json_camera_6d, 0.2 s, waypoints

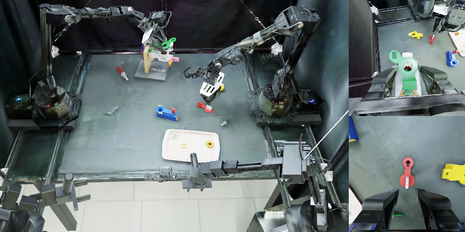R 154 -72 1307, -6 62 78, 50 -66 56, 28. L -48 -324 1385, 72 54 44, -18 76 -63, 52. Camera 1017, 0 -65 -76
{"right": {"position": [0.154, -0.072, 1.307], "rotation": [-0.861, -0.426, 0.276, 0.505, -0.657, 0.560], "gripper": 0.028}, "left": {"position": [-0.048, -0.324, 1.385], "rotation": [0.671, -0.370, -0.643, -0.182, 0.758, -0.627], "gripper": 0.052}}

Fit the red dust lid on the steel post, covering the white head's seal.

{"right": {"position": [0.156, -0.062, 1.320], "rotation": [-0.845, -0.437, 0.308, 0.533, -0.644, 0.549], "gripper": 0.028}, "left": {"position": [-0.048, -0.324, 1.386], "rotation": [0.672, -0.369, -0.642, -0.183, 0.758, -0.627], "gripper": 0.012}}
